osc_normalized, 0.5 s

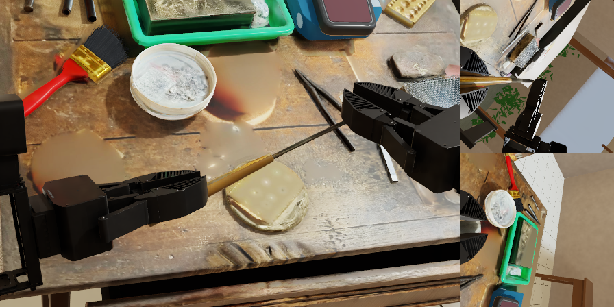R 651 -94 193, 57 73 -38, 78 -63 -4, 14. L 512 50 145, 58 -82 -2, -62 -46 64, 14. Camera 129 51 730, 60 -4 -80, 21 -96 20

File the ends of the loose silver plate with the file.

[0.000, 0.000, 0.000, 0.000, 0.000, 0.000, 0.82, 0.123, -0.132, 0.028, -0.001, -0.011, 0.012, 1.00]
